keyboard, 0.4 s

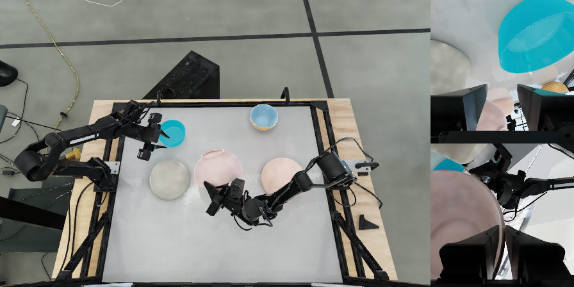R -44 853 245, -79 -1 61, -42 -71 -57, 6. L -219 930 442, 71 71 1, 25 -26 93, 37. Camera 1016, -2 91 42, 100 2 0

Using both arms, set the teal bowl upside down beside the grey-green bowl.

R> a3 f4 s1 x6 L> a7 f2 w3 k2 q1 l1
